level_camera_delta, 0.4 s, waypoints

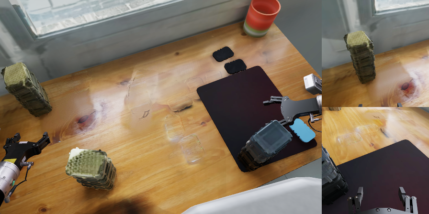R 344 734 365, -84 54 7, 9 1 100, 71. L -361 675 261, -5 57 82, 100 1 5, 71. Camera 799, 0 88 47, 100 0 0

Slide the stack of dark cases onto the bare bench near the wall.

R528530439500444501500
